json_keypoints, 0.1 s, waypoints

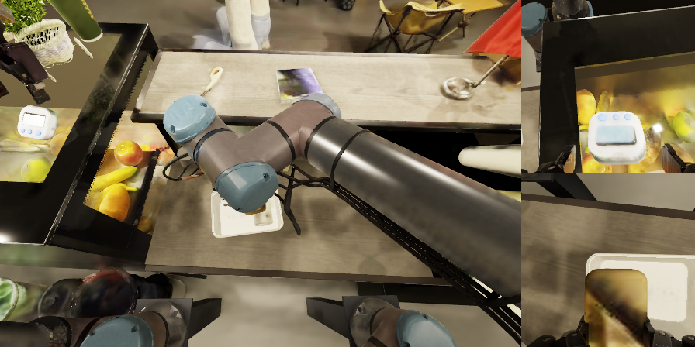R 340 45 204, 3 -26 -96, -14 95 -26, 53. L 447 488 432, -34 7 -94, 21 98 0, 88. Camera 109 21 747, 46 -1 -89, -1 -100 0
{"right": {"points": [337.2, 76.0, 319.5, 345.7, 9.6, 213.4, 335.3, 79.6, 194.1]}, "left": {"points": [486.9, 479.3, 544.9, 457.9, 540.7, 432.3, 435.3, 435.5, 432.1]}}

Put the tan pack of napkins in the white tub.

{"right": {"points": [327.2, 127.3, 250.0, 332.9, 75.0, 140.9, 329.4, 106.5, 130.7]}, "left": {"points": [486.8, 478.9, 544.6, 457.8, 540.6, 432.1, 435.3, 435.4, 431.7]}}
